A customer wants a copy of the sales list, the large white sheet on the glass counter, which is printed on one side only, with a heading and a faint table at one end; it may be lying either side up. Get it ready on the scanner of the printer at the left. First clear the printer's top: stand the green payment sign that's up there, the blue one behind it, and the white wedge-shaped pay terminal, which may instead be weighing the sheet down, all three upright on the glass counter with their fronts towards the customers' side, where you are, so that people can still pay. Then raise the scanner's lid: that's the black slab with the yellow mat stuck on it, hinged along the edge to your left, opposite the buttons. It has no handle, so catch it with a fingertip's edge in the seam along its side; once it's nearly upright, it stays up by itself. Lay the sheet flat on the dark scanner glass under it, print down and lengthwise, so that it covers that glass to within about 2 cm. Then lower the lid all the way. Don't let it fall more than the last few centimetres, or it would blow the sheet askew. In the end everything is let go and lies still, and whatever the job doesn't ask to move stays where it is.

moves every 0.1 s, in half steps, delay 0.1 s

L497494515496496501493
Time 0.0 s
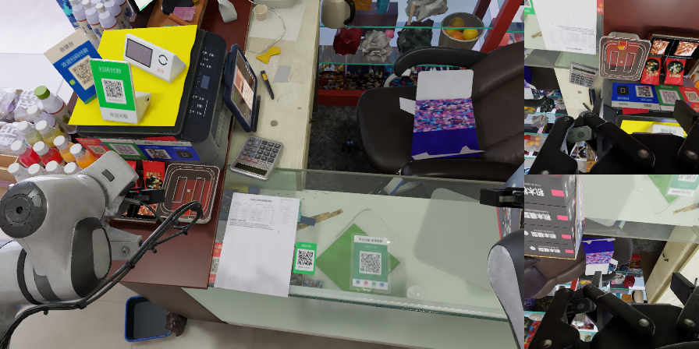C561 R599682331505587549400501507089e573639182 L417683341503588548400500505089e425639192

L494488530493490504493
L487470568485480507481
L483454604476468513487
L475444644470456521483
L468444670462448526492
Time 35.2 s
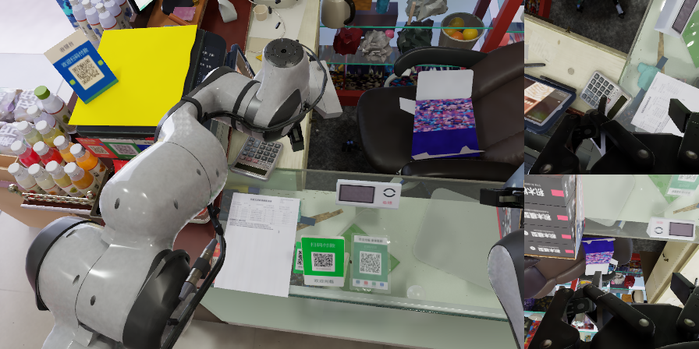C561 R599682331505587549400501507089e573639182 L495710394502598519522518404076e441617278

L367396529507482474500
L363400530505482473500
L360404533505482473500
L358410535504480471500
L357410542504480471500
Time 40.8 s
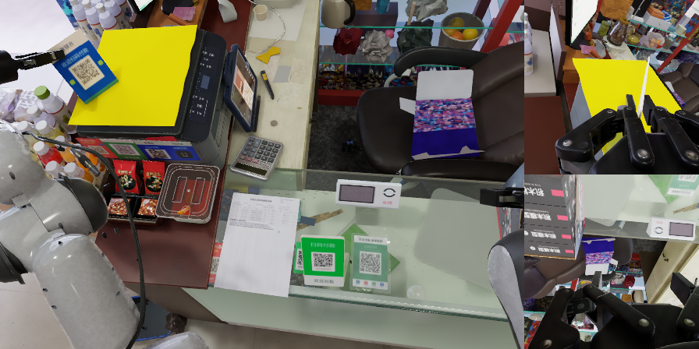C561 R599682331505587549400501507089e573639182 L350678445561543566579460453012e390651312

L500520490498498498493
L496522493
L495520497
L496518501
L496518503
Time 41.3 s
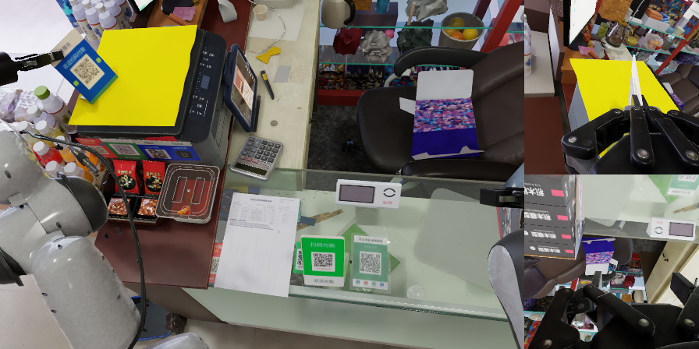C561 R599682331505587549400501507089e573639182 L351677443561542567579460453003e392648311

L496518503
L496518503
L496518503
L496518503
L496518503
L496504501
L498492498
L497470495
L496446491
L496438489
L498434488
L500450492
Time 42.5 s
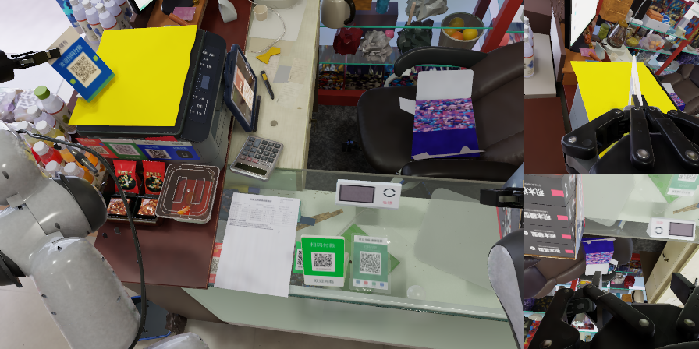C561 R599682331505587549400501507089e573639182 L350673442560542568580461453003e392647310

L501466496
L502476500495502497498
L502482500495502497498
L500482502
L497484505
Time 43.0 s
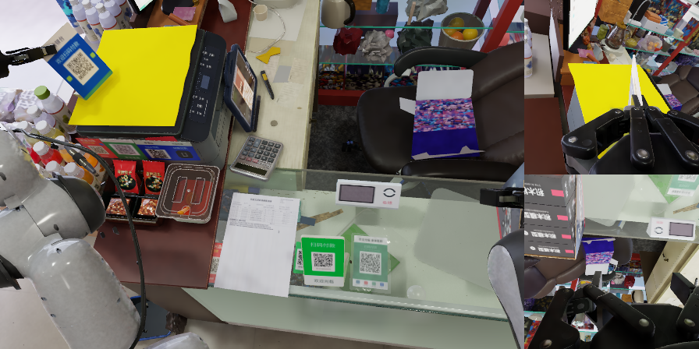C561 R599682331505587549400501507089e573639182 L351670441561543567579459454003e392646309

L497488507
L497494507
L497496505
L498498502
hold
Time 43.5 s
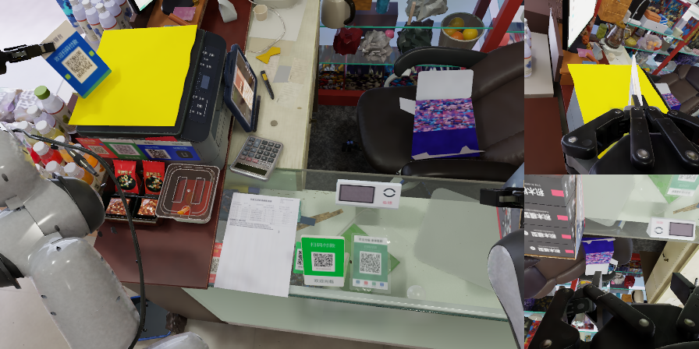C561 R599682331505587549400501507089e573639182 L351668442561543566579459454003e391647309

hold
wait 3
L517498492502502498498
L531496483502504498498
L570494465502510500498
L606490448502514500498
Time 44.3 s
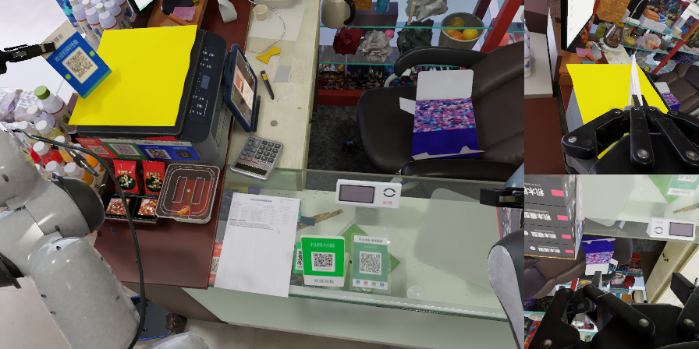C561 R599682331505587549400501507089e573639182 L352668441562543565578459453003e392646309

L644488427502520500498
L669486410502522500498
L681490395504524499498
L685496386504524499498
L684502382504522497498
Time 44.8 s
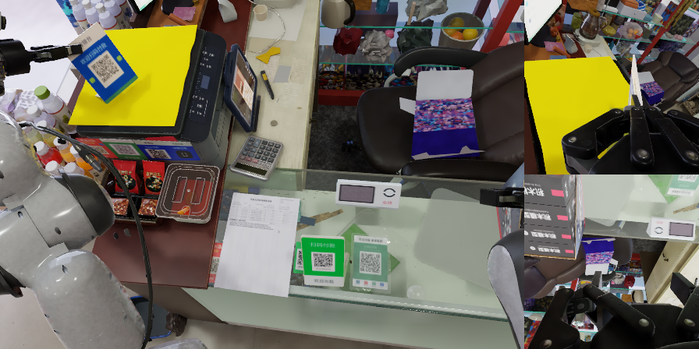C561 R599682331505587549400501507089e573639182 L375665433570545556572459444003e403633302

L684506382505522497498
L684512384506520499498
L685514386506520499498
L685518386506520501498
L683520387506522501498
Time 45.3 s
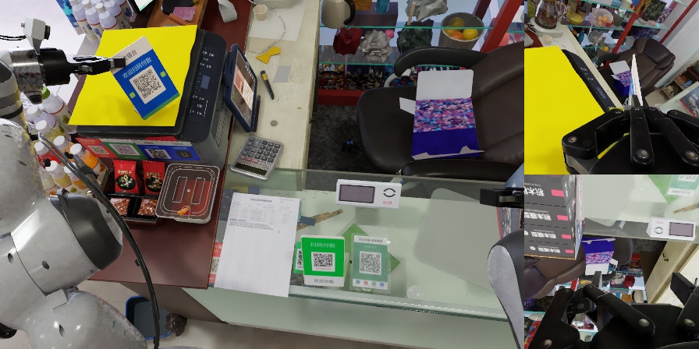C561 R599682331505587549400501507089e573639182 L409665416579544543560457432003e415619284

L681524385506522501498
L677528386506520501498
L673532387507520503498
L673534387507520503498
L671538387507520503498
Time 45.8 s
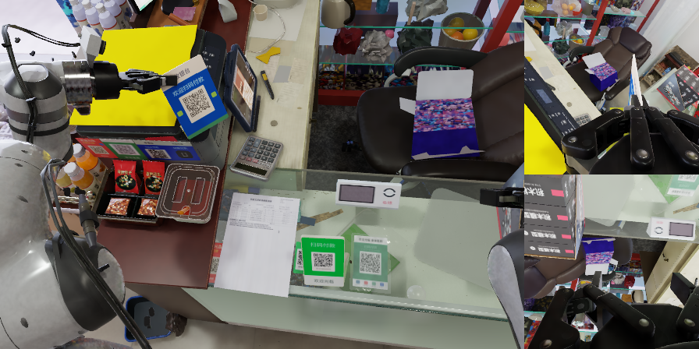C561 R599682331505587549400501507089e573639182 L438666402585542532550457425003e420614270

L667540388507520503498
L663544389507520503498
L661546391507520503498
L660548394507520503498
L658550396508518500498
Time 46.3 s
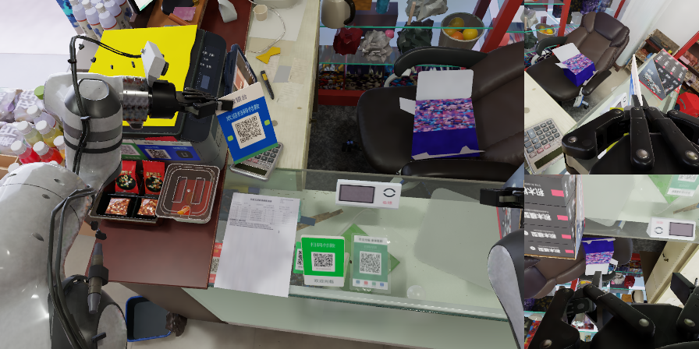C561 R599682331505587549400501507089e573639182 L469672386588544518538457418003e424612259

L657554398508518498498
L655558399508518498498
L651564401508518498498
L647568402506518501498
L644572405506516501498
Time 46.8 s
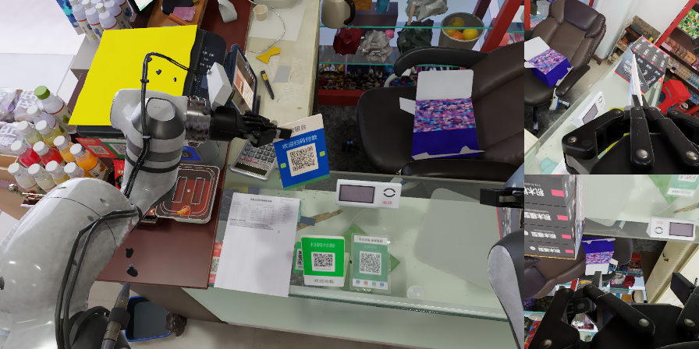C561 R599682331505587549400501507089e573639182 L500681370590543505525457413003e427611255

L642576407506516501498
L641584412506516501498
L640590414506516501498
L638596416506518501498
L636600419506518501498
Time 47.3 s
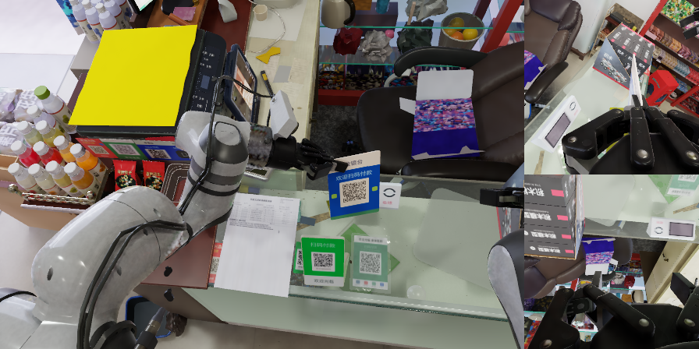C561 R599682331505587549400501507089e573639182 L528692354590542494514457411003e432612258

L635600423506518501498
L638598427506516501498
L641596432506516501498
L643596432506518501498
L646596433506518501498
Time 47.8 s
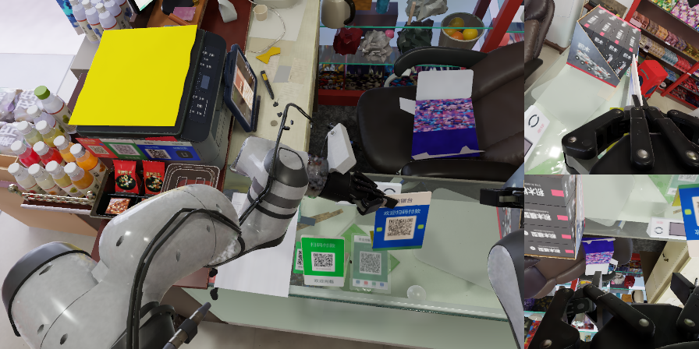C561 R599682331505587549400501507089e573639182 L554707338589542482502457410003e441614268

L646598433506518501498
L648600435506516501498
L648602435506516501498
L635614442506516501498
L622624446506514501498
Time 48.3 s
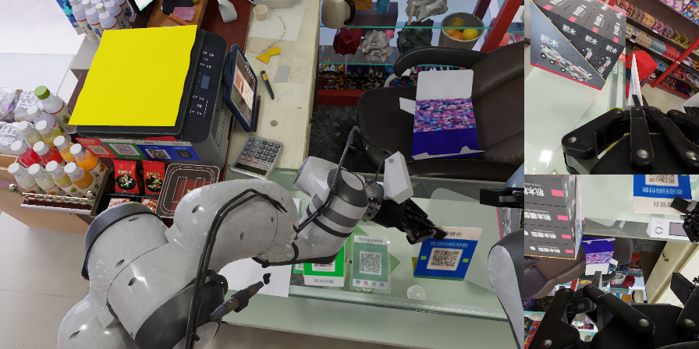C561 R599682331505587549400501507089e573639182 L580722324586542471490457410003e454622282

L589628465506508501498
L563626477506504501498
L536606488506502501498
L521588494506500501498
L511564496508500500498
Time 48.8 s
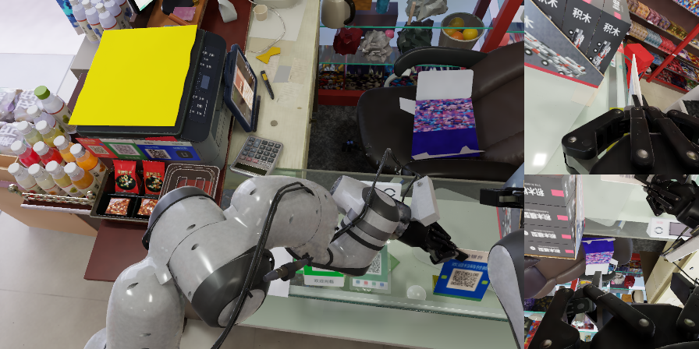C561 R599682331505587549400501507089e573639182 L594741318584541465485457411003e467635294

L507550494509498502498
L502538491509498502498
L500532490509500502498
L499526486509500502498
L497522486509500502498
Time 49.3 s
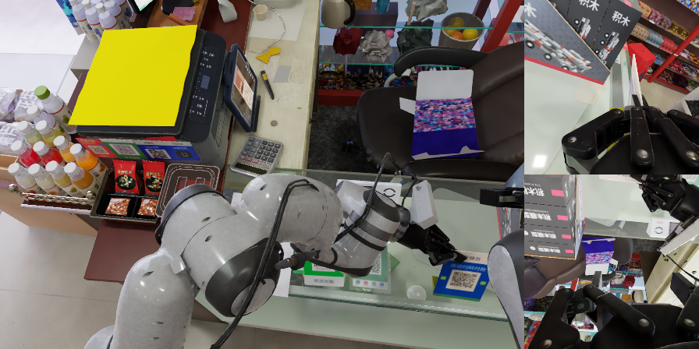C561 R599682331505587549400501507089e573639182 L596747320585541465484457411003e470640297

L497520486507500503498
L497518484507500505498
L497518484507500505498
L497518484507500505498
L495516487507500503498
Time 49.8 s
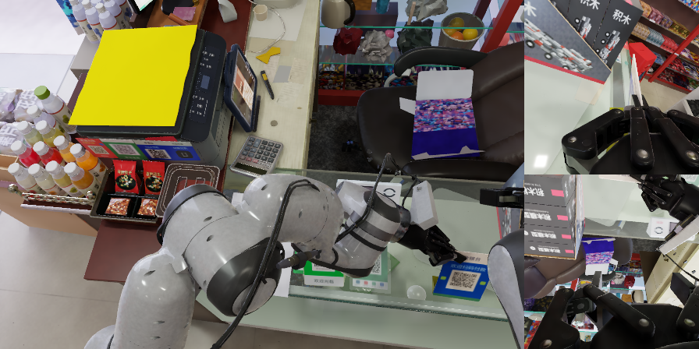C561 R599682331505587549400501507089e573639182 L596748319585541466484458411003e470640297

L494516489505500503498
L490516492
L489516494
L489516494
L487516495
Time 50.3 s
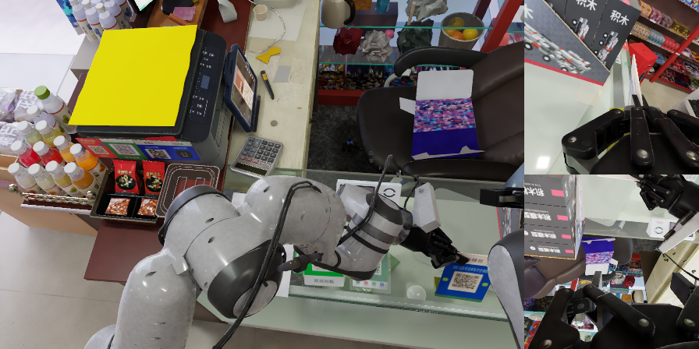C561 R599682331505587549400501507089e573639182 L597748319585541466484459410003e471640297

L487516495
L487516495503500505540
L487516495503500505540
L489514494503500504540
L493504495500500500535
L498496498500500498526
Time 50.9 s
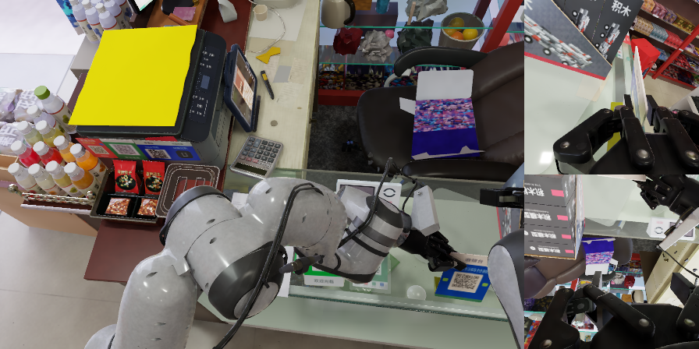C561 R599682331505587549400501507089e573639182 L596751318584543467485460410027e471640296

L498492502500500498517
L500490502500500498508
L500490500
L502490500
L500490500
L500492500
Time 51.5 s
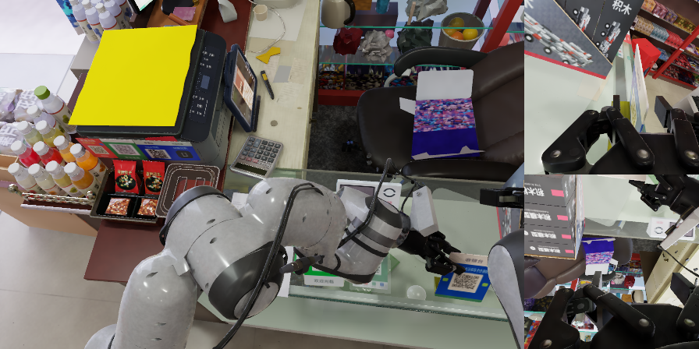C561 R599682331505587549400501507089e573639182 L595751318584543468486460409049e471640296

L500494498
L500496498
hold
L487488507
L478476513
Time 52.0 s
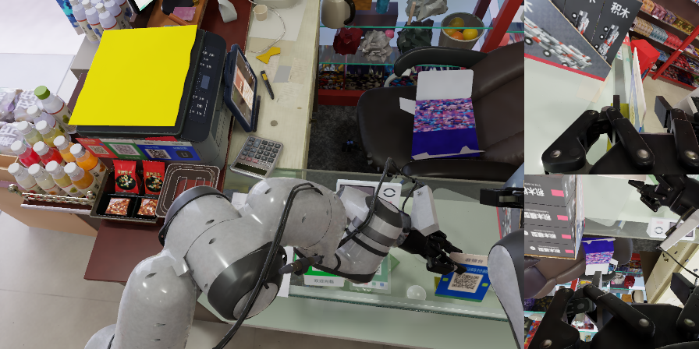C561 R599682331505587549400501507089e573639182 L596750318584543467485460410049e470639296

L453454528500500502500
L430436539503500504500
L389436547512498510500
L359444547520494516500
L331458543529492523500
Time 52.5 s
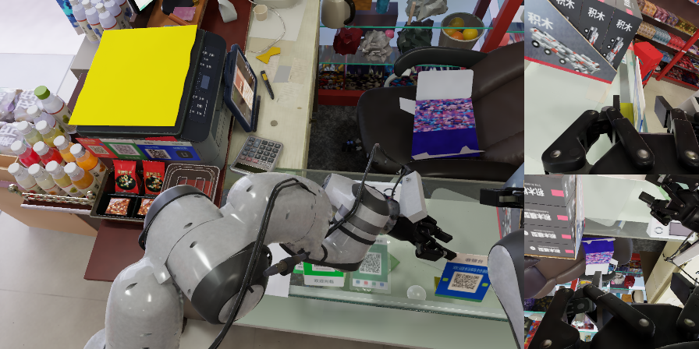C561 R599682331505587549400501507089e573639182 L587742326585544471487465407049e464633293

L318468539536492527500
L310474539543490530500
L308476540545490530500
L310476539547490529500
L310476541547492529500
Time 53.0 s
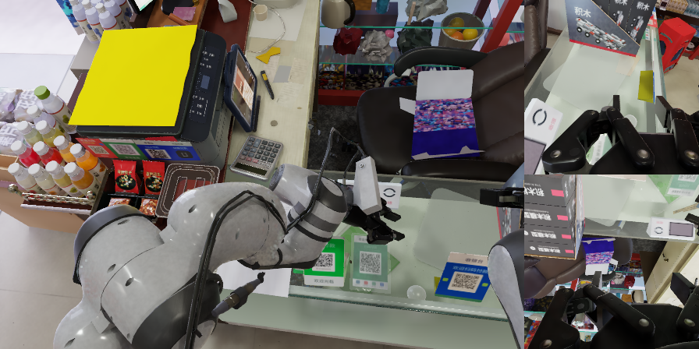C561 R599682331505587549400501507089e573639182 L556736337580559489498485401049e450619279

L311474543547492529500
L313472545547492529500
L316472546547492529500
L318470548547492529500
L320470549545492530500
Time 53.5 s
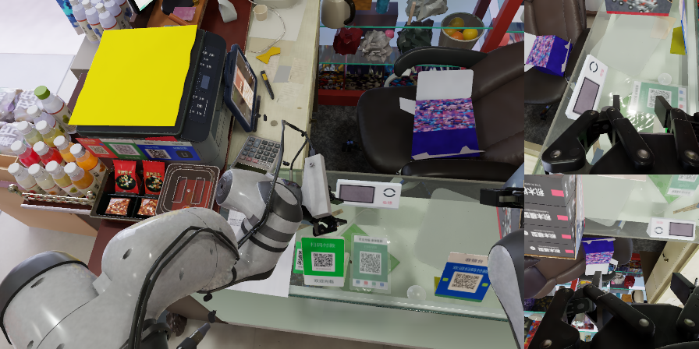C561 R599682331505587549400501507089e573639182 L523732348569571514506513401049e437613262

L321468551543492528500
L321468553541492528505
L321468553541492528505
L323466555539492529500
L326466556539494529500
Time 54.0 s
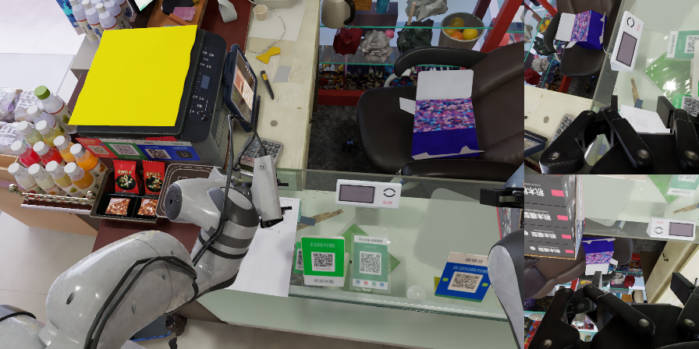C561 R599682331505587549400501507089e573639182 L489727358556574537510538408054e429611249

L326464558537494529500
L327464560535492530500
L327464562533492530500
L327464562533492530500
L327464564532490528500
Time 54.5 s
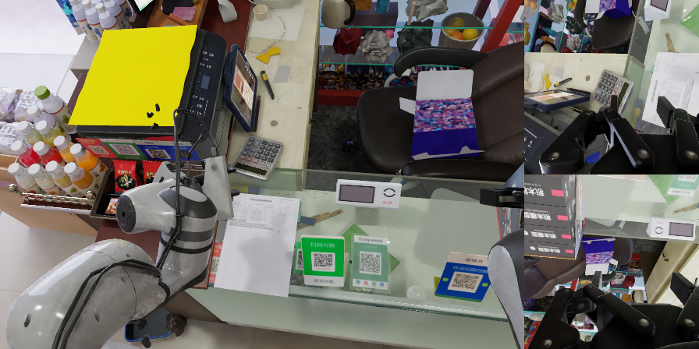C561 R599682331505587549400501507089e573639182 L457723368542572555508557418054e425612242

L328464566530490528500
L327462572530488528500
L326460579531488530500
L323462583529488531500
L322468586527488531500
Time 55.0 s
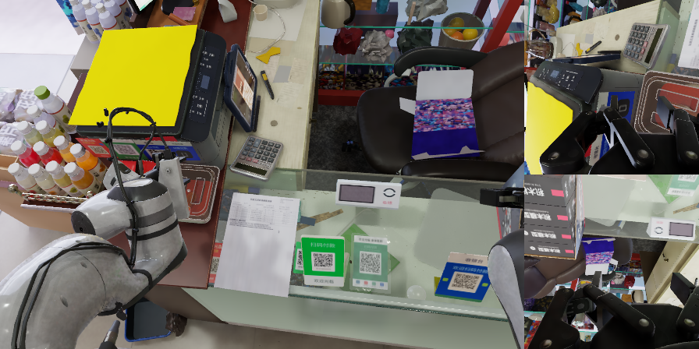C561 R599682331505587549400501507089e573639182 L425717376527565571504573432054e424612243

L326474587524490530500
L331478590522490528500
L363488598517492523500
L395496607512494518500
L437506603507498513500
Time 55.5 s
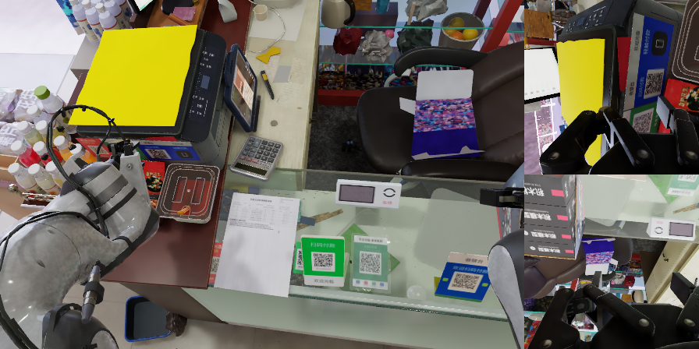C561 R599682331505587549400501507089e573639182 L395711389512555583498584445054e423612253

L466512593502498510500
L480514570500500508500
L485512548497500507500
L491508535
L493504526
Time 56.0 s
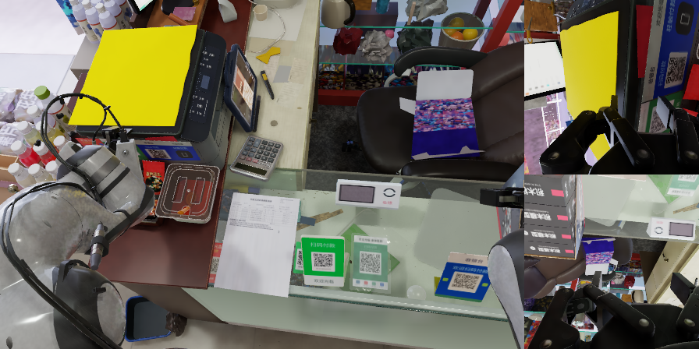C561 R599682331505587549400501507089e573639182 L392712397510554584496584446054e422612262

L494502522
L494502522
L495504517
L495506513
L493506506
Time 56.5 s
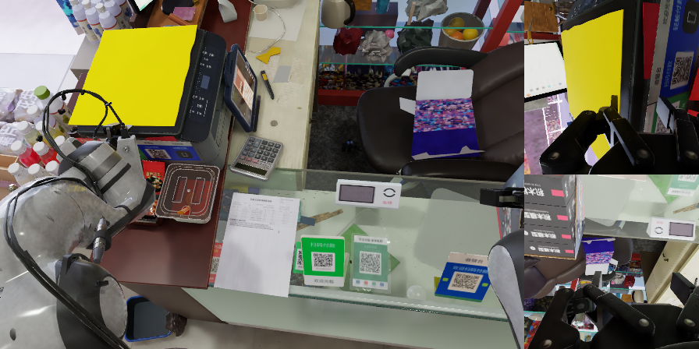C561 R599682331505587549400501507089e573639182 L392712400510554584495584446054e422612265

L492504502
L495500497
L497498496
L501498496
L503498495
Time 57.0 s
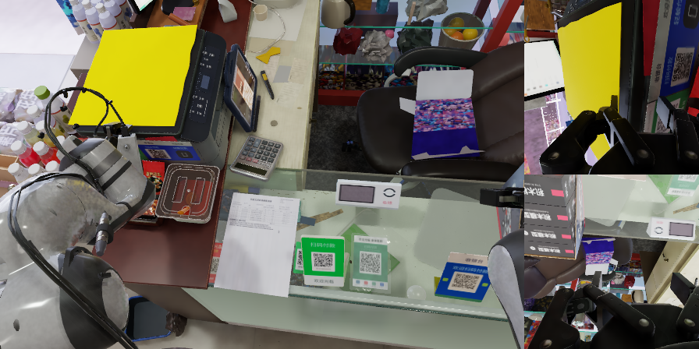C561 R599682331505587549400501507089e573639182 L390713401509555583494584445054e422613266

L503498495
L503498495
L501498496
L501498496
L501498496
L501498496
L503498495
L503498495
L503498495
L503500495
L501500496
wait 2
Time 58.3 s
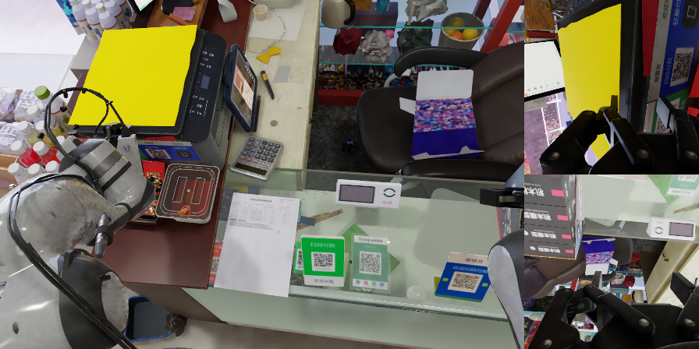C561 R599682331505587549400501507089e573639182 L391712400509555583494584446054e423613266

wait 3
L502502510
L504506518
L505506524
L504506530
L503506532
L501506533
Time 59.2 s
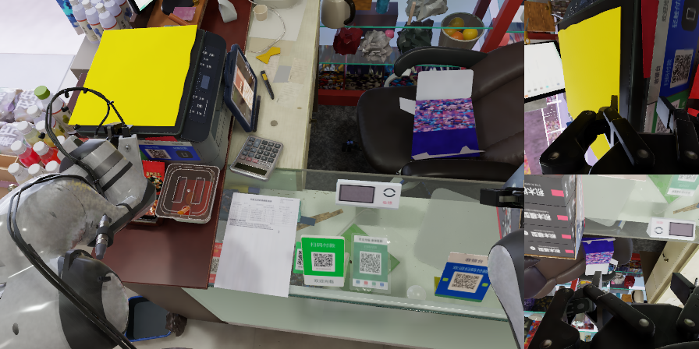C561 R599682331505587549400501507089e573639182 L391712400509555583493584446054e423613266

L499506533
L499506533
L501506533
L501508535
L501508535
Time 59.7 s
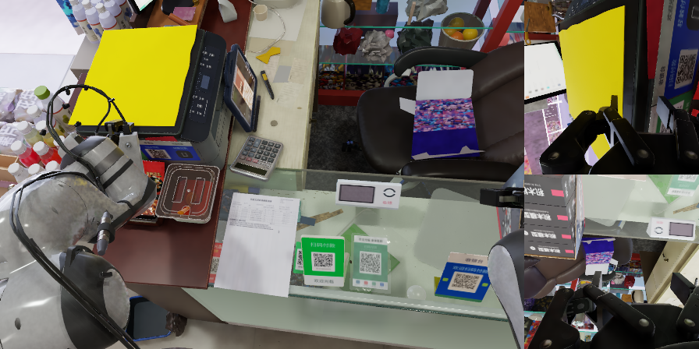C561 R599682331505587549400501507089e573639182 L392712402510555583493584446054e423613267

L501508535
L499508537
L500508539
L501508536
L501508533
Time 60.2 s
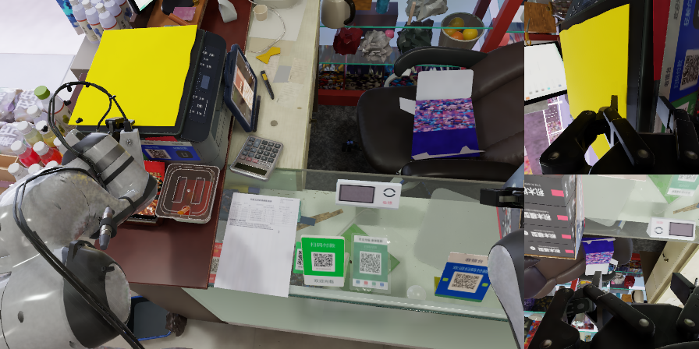C561 R599682331505587549400501507089e573639182 L392712404510555583493584446054e423613269

L501508526
L501508524
L501508524
L501508524
L501508524
L501508524
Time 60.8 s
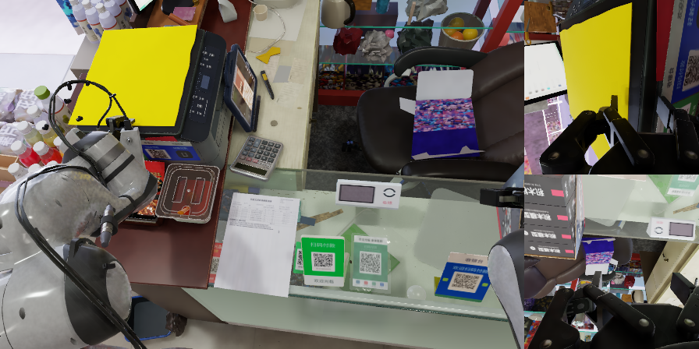C561 R599682331505587549400501507089e573639182 L392712405510555583493584446054e423613270

L501500524
L501494526
L501490526
L501488524
L501484524
L501480524
L501478524
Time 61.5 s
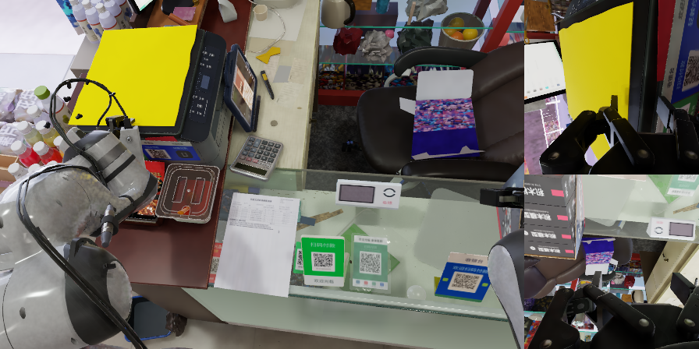C561 R599682331505587549400501507089e573639182 L392712405510555583494583445054e423613270

L501474524
L501472524
L501468524
L501466524
L501462524
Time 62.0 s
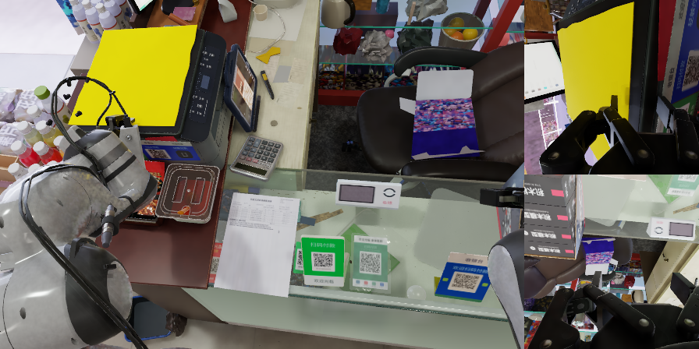C561 R599682331505587549400501507089e573639182 L392712405510557582494582444054e423613270

L501460524506498499500
L501456524506498499500
L501454524506498501500
L502456522
L502454520506500501500
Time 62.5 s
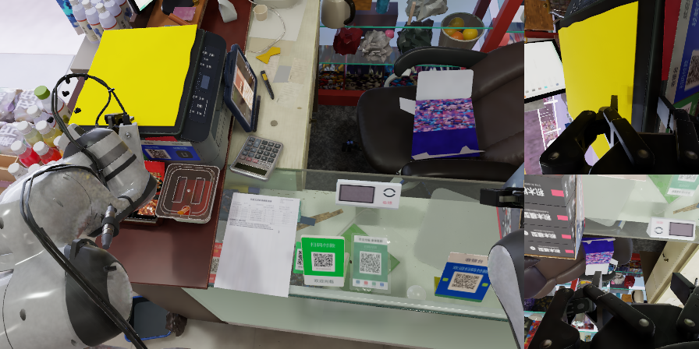C561 R599682331505587549400501507089e573639182 L392711406509557582494582443054e423613270

L502452520506500499500
L502448520508500498500
L502446520508500500500
L502442520508500500500
L502438520508500500500
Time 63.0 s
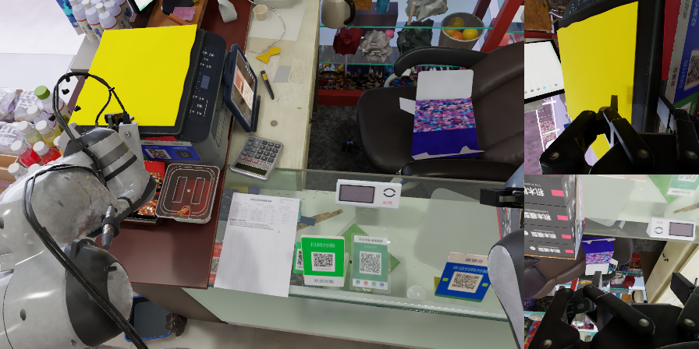C561 R599682331505587549400501507089e573639182 L392711406509558581494582443054e423613270

L502436520510498500500
L502434520510498500500
L502432520510498500500
L502430520510500500500
L500426520509500496500
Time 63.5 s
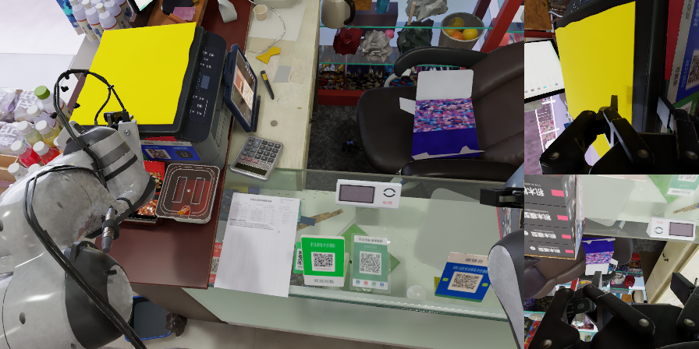C561 R599682331505587549400501507089e573639182 L392709406509558581494581442054e423613269

L498420521509500492500
L494420522509500486500
L492420522510500482500
L490422522510500478500
L488424523512502477500
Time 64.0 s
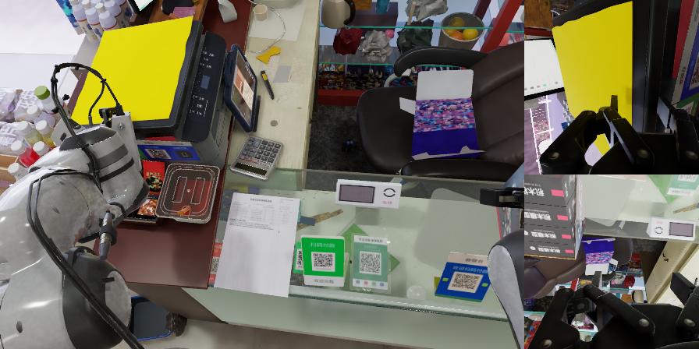C561 R599682331505587549400501507089e573639182 L391706406511559580499581441054e423613267

L490430522510502482500
L492436522512502487500
L492442522511502494500
L494444522511502496500
L494446522511502496500
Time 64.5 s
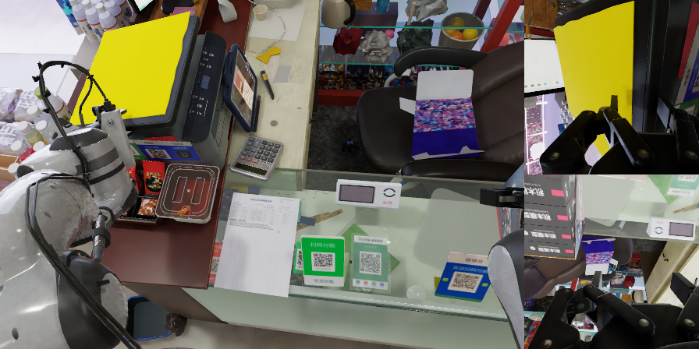C561 R599682331505587549400501507089e573639182 L390703406515558580505580441054e422613265

L494446522511502496500
L494448522510502498500
L494452522510500498500
L496456521508500498500
L496460521508500498500
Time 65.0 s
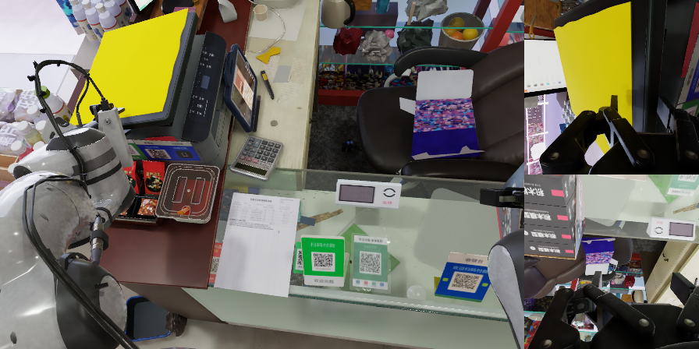C561 R599682331505587549400501507089e573639182 L390702406516557581506581442054e422612264

L496460521508502498500
L496462521508502498500
L496462521508502498500
L493456518519498492500
L489448515532496487500
L486444511545494482500
L486440509554494485500
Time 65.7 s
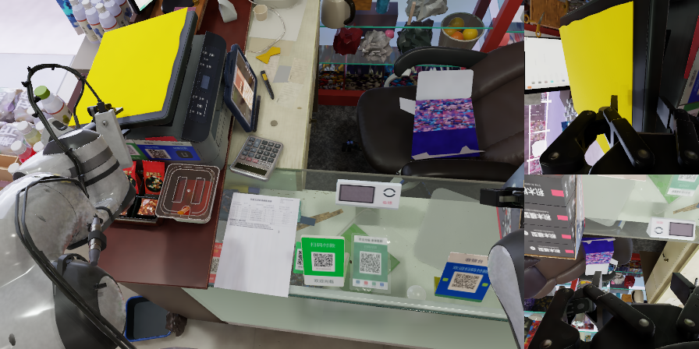C561 R599682331505587549400501507089e573639182 L389701406517552584511583446054e422612264

L484438510558492486500
L482436512562490485500
L479434517560486484493
L478432521560486482493
L471426526547486478490
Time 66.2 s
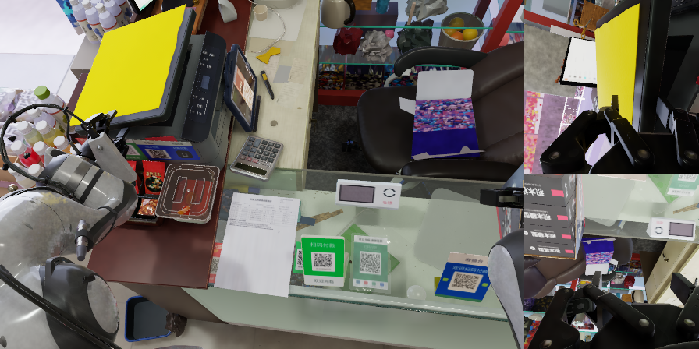C561 R599682331505587549400501507089e573639182 L388699404517524596525593472050e421612262

L465418536534488475500
L459420537522492469491
L449414539516492460495
L437410542512492449500
L430412545507494443500
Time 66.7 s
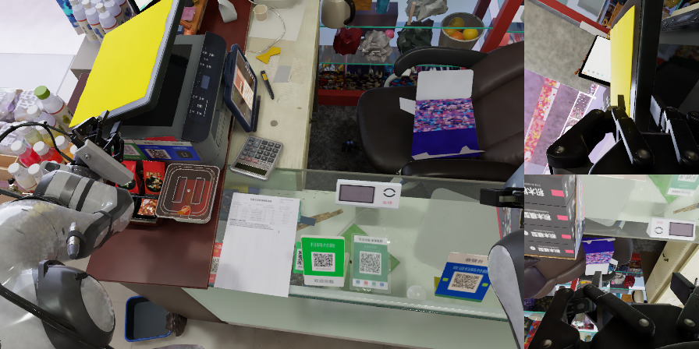C561 R599682331505587549400501507089e573639182 L385693402515510598545588485039e420612260

L422418547504496438500
L418426546501496436500
L412436547499496435500
L412446547496498433500
L412458549496498433500
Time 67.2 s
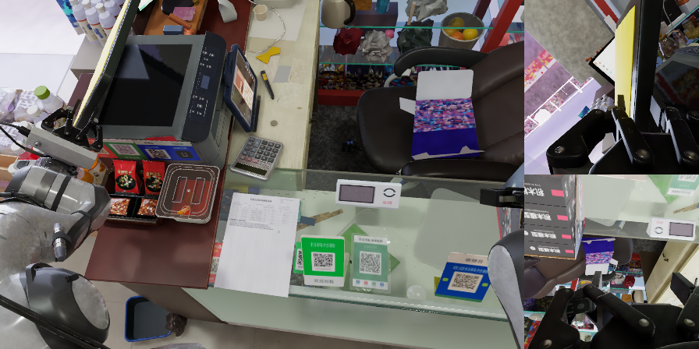C561 R599682331505587549400501507089e573639182 L373681404515505599576563485039e418612259

L414468548496500433500
L420478547495500438500
L426486546494502442500
L430494547495502448500
L436498546494502452500
